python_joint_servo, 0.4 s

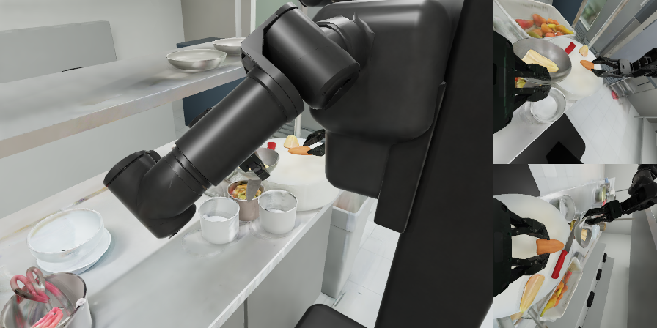R joints 15 -93 61 -105 -26 -48 -17, 247 -289 164, 64 64 -43, 76 -62 20, 36. L joints -38 48 -73 -132 -7 29 -45, 266 -58 169, -1 -67 -74, -82 43 -38, 8. Camera -227 663 685, 54 -69 -48, -79 -61 -1
right.servo_j([0.261, -1.630, 1.061, -1.828, -0.460, -0.844, -0.303])
right.gripper.move(0.036)
left.servo_j([-0.663, 0.844, -1.282, -2.306, -0.131, 0.511, -0.779])
left.gripper.move(0.008)

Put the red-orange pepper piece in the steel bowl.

right.servo_j([0.242, -1.639, 1.055, -2.173, -0.366, -0.502, -0.674])
right.gripper.move(0.030)
left.gripper.move(0.000)
